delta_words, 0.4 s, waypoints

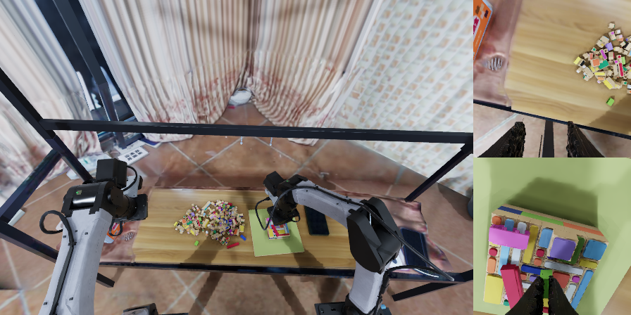R 176 784 365, 0 100 1, 94 0 34, 6. L -295 593 306, -6 93 36, 98 0 18, 31. Camera 843, 1 74 67, 100 -1 0

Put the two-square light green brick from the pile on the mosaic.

R right 1 down 6 tipnear 1 tipright 1 close 4 L tipaway 0 close 1
